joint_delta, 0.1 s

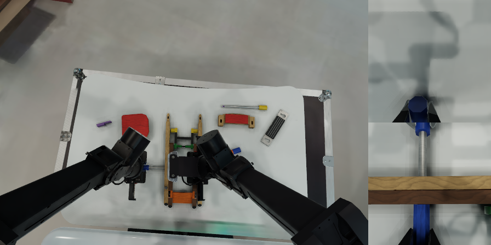R joints 39 117 54 -3 -26 -49, 255 4 18, -3 57 -82, 100 6 0, 14. L joints -31 107 48 -23 6 -124, 249 124 16, 1 -17 -99, 100 5 0, 15. Camera 226 3 759, 22 1 -98, 7 -100 0

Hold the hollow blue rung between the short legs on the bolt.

R500500500500500500486 L493502505500501494485
